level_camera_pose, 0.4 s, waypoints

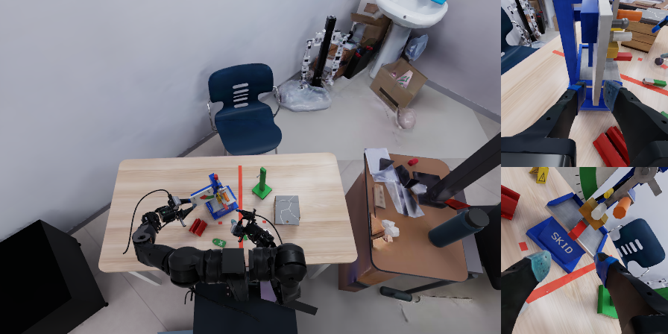R -73 1223 457, -65 30 70, 40 -64 65, 46. L -256 1195 504, 83 25 50, 51 3 -86, 18. Camera 1368, 0 87 50, 100 0 0
R482806364435530570540436565046 L436799376583525550551503414018

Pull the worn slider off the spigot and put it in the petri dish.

R478805367447545572561461569035 L428797371583525550551502414018
